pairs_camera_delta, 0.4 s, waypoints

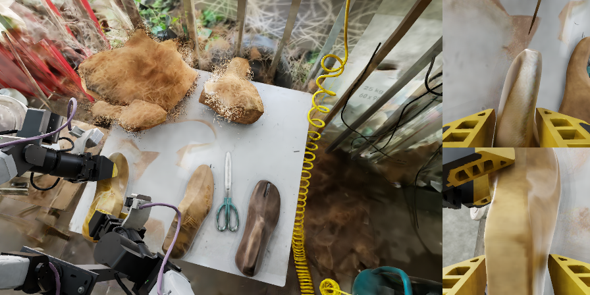R -268 164 684, -62 -42 66, 59 30 75, 52. L -287 65 721, 60 24 76, 80 -15 -58, 36. Camera 762, 0 -38 -93

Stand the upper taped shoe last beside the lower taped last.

R: position x=-4 y=-5 z=-17 rotation rx=-6.9 ry=+18.1 rz=-3.3 grip=-41 | L: position x=+3 y=+7 z=-2 rotation rx=-7.3 ry=+18.4 rz=-3.5 grip=-36
